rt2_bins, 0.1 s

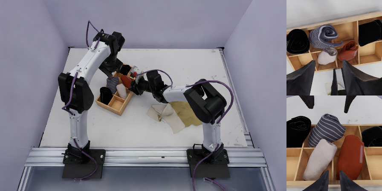R 366 85 80, 40 85 -34, 90 -43 -2, 22. L 402 176 153, 18 28 -94, 81 -59 -2, 52. Camera -99 12 860, 46 0 -89, 0 -100 0

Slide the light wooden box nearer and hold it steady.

0 128 129 126 128 128 128 192 128 128 128 128 128 128 104
